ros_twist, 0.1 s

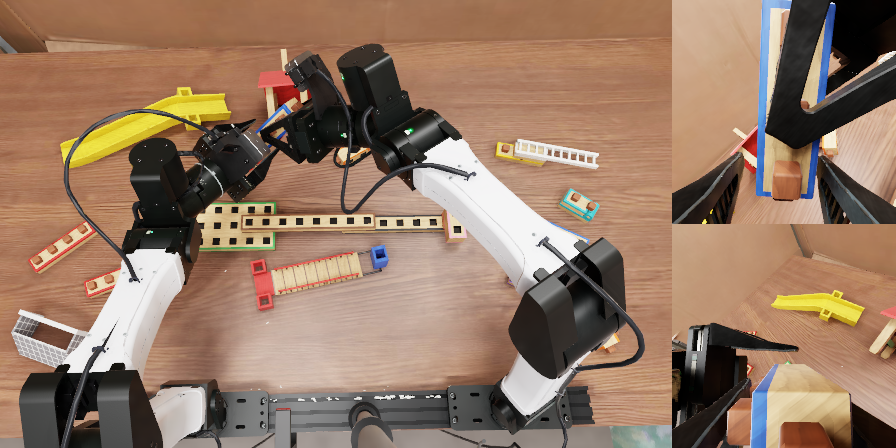R 399 113 263, 28 84 -46, 74 -49 -46, 43. L 400 143 229, 73 -63 -25, -67 -62 -40, 53. Camera 27 32 872, 34 0 -94, -2 -100 -1

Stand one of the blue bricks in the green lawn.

right_twist: {linear: {x: 0.000, y: 0.000, z: 0.000}, angular: {x: 0.00, y: 0.00, z: 0.00}}
right_gripper: {position: 0.000}
left_twist: {linear: {x: -0.057, y: 0.066, z: 0.020}, angular: {x: 0.01, y: 0.02, z: 0.06}}
left_gripper: {position: 0.053}
